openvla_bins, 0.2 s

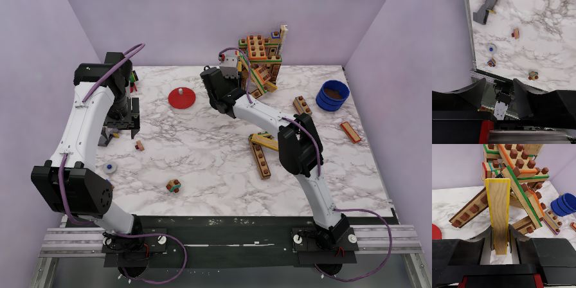R 78 -222 933, 37 -61 71, 93 17 -34, 31. L -293 -31 737, -28 31 91, 95 -3 30, 65. Camera 848, 0 -48 -88

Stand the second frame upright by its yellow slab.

129 132 122 128 128 128 0 128 128 128 128 128 128 190
